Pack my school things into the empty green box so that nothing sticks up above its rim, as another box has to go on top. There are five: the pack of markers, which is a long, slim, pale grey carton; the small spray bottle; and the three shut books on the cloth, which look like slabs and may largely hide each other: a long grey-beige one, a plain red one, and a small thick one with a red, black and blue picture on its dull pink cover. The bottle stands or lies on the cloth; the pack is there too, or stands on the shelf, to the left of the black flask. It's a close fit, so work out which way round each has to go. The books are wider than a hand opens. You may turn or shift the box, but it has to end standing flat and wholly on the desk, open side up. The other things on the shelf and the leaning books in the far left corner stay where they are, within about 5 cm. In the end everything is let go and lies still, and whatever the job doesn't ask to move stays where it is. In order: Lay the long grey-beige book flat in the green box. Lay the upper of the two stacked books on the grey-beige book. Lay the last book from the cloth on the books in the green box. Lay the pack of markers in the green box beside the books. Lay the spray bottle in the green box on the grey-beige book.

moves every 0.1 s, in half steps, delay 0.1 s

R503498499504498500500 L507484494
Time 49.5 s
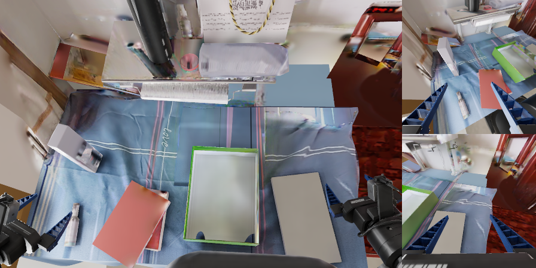C566 R581698299484556581598499520101e561660185 L399672284535559573590501457101e409646181

R506496496510496497500 L513466488501500503500
R515496489519492494495e536474460 L528430476e487448455
R519494484526490493495e548466452 L540404468502502501500e480426441
R527500474527488495492 L554398471494506493500
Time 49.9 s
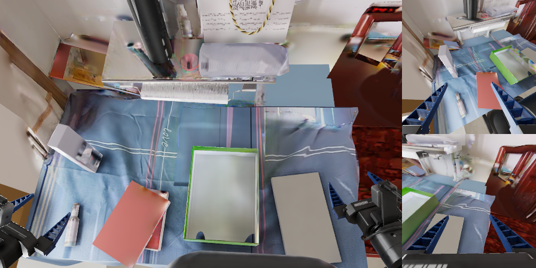C566 R583695300481545587597493525098e564658182 L404661281535558574590501457101e407640178

R530494477530488499494 L565396482486508486500
R549486482534494506487 L585406502476514474500e407400525
R558476488537496514489e521512534 L595422519466514461500e393388556
R573470500530506533480e536508540 L600456540455510451500
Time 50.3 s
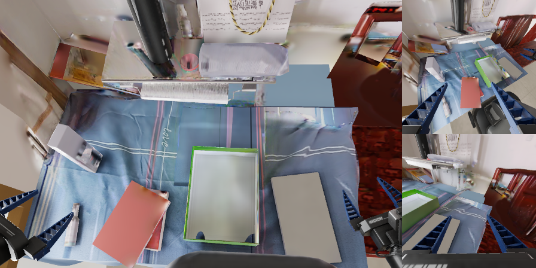C566 R589692295473522594594487531084e568656181 L420640279549560563586479453101e394623179

R583468508518514549484 L606476558452508445500
R571474516505520555480 L605498566453504444500
R559482520495524558487 L602514569453498444500
R543490523491526558483 L594528563456492447500
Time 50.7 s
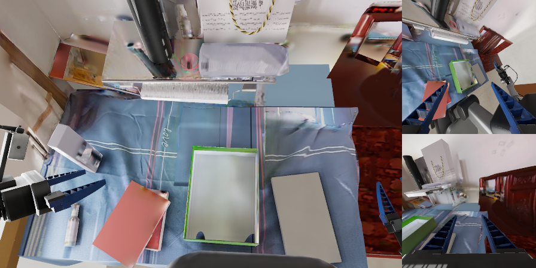C566 R604687297480504598596520519058e573657187 L441636292575552542566433466101e378610200

R532496523488526555488 L589534559458490452500
R518506520484526554483 L588542555460486453500
R511512517484528554488 L588544555462482453500
R499520513483528549482 L596554552460478453500
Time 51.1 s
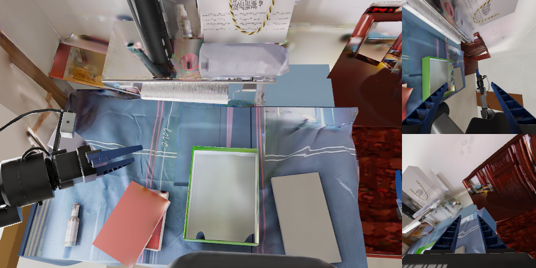C566 R612687302499509600580560495036e573656184 L460644304586533538538407496101e376614218

R489528511480528546487e531468465 L602560552459476450500
R479532505481526540485e549460467 L606568542458474452500
R470536499481522533490 L606574536457470456500
R465542495479520528494 L606578519457470462500
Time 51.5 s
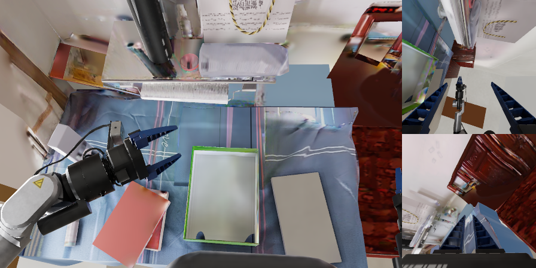C566 R612692303516525596552580471014e580650179 L480657315586516548501404529101e384633227

R460542493477516526500 L606580508456472468500
R446552486471516525500 L598578495459476478500
R436560478464516527500 L590574483461480485500
R429556473456510526500 L587576469458482493500
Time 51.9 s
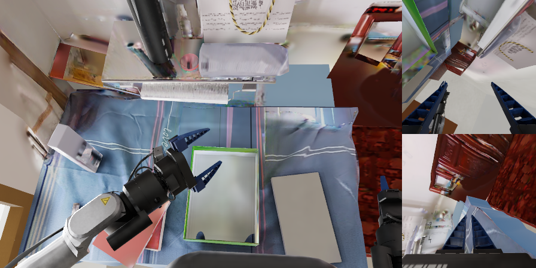C566 R604703300524547585528581448011e595640182 L499674317577516562474420554101e396647232

R432550472450506524500 L588580461456484498500
R440536473451502522500 L589580446452490507500
R447528477452498520500 L591582436447494514500
R458520480452494518500 L586578426446500524500
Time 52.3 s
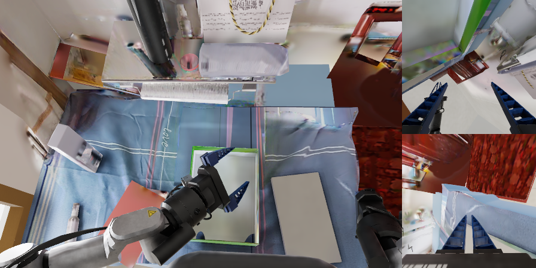C566 R592714292516578560511559420011e608632197 L516692309568540561466443575101e406650245

R465512485454494519500 L580576419444504528500
R476510484452494518500 L573568421447508533500
R476508484450492519500 L565568420445512539500
R482504491455494517500 L557556428449514538500
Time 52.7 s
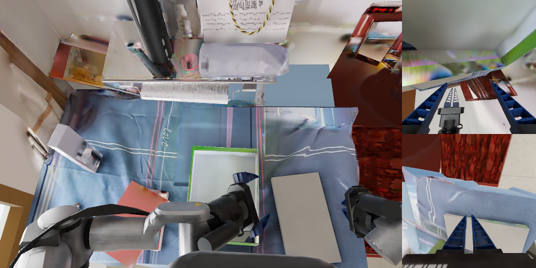C566 R583719285500597526508526404011e614627214 L530710291555576534478474594101e425649262

R485500494462496515500 L548548437456514537500
R490500498474496512500 L533532457471510525500
R495500502485498507500 L524518477484506515500
R496500500493500502500 L508510490491502507500
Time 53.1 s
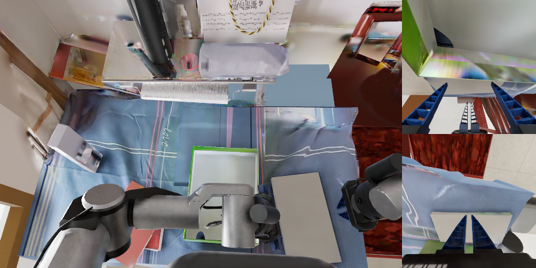C566 R581719283490600501511502401011e612628225 L538719279538592506489498599101e445645270

L504500500
hold
hold
hold
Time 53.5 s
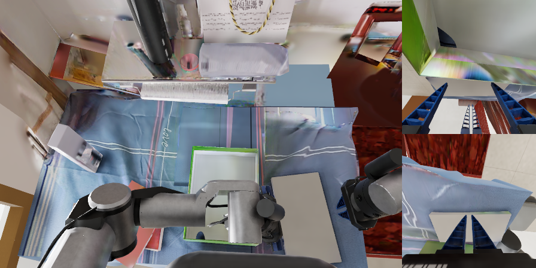C566 R581719283490599499510500401011e611629227 L539720278536593503490500599101e448644270

R497512501 L502510501
R496522500 L502520501
R494540498 L501540498501500503500
R493554497 L501554498
R489546496 L504546495
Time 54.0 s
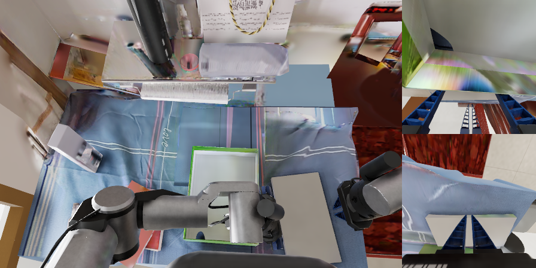C566 R580725283490600500511501401011e609632227 L539725279535594504490500599101e449646269

R489530496 L506530496499500502500e518498498
R490514498 L510512497e517492506
R487504499499500502500 L510500502
R487500501499500504500 L513494499499502497500
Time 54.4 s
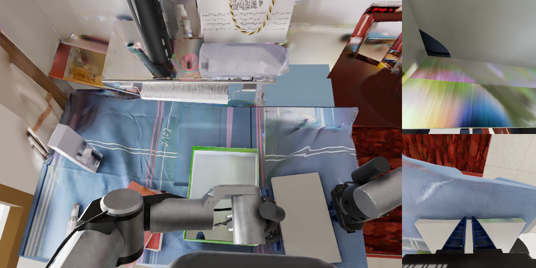C566 R578731282490599499511500401011e607635228 L540731279534594504490500599101e452646268

R483500500 L517492496
R479498498500500506500 L519490496500502494500
R475498499501500509500 L523488496501502492500
R470500499501500509500 L526486495501502492500
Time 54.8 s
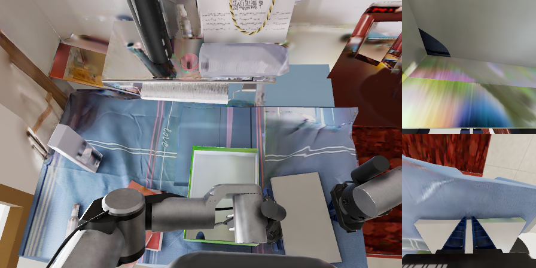C566 R578731283490599499510500401011e607636228 L540731279534594503490500600101e453646268

R468500499501500509500 L530484494502502490500
R468498499499500508500 L530484494501502492500e506490507
R468498499499500508500 L528484494499502491500e507490509
R468498499499498508500 L528484494499502491500
